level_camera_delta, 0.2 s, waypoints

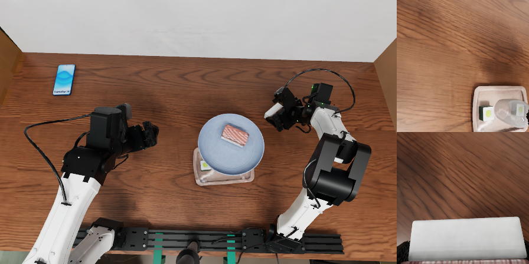R 300 829 437, -42 78 47, 77 2 64, 75. L -158 682 290, 31 75 58, 90 -43 7, 95. Camera 919, 1 92 40, 100 -1 0

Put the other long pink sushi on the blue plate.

R501487503503499499489 L500500500500500500501
